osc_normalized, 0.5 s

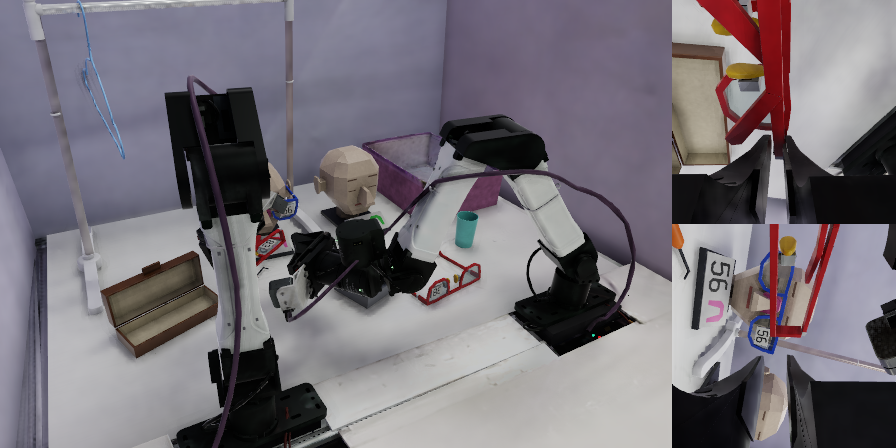R 273 125 120, 87 47 -12, 1 22 97, 15. L 243 264 118, -3 -17 -99, -88 -46 11, 10. Camera -466 417 610, 78 -39 -49, -45 -89 1

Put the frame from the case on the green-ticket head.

[0.000, 0.000, 0.000, 0.000, 0.000, 0.000, 0.70, -0.005, -0.062, 0.007, -0.019, 0.005, 0.014, 1.00]
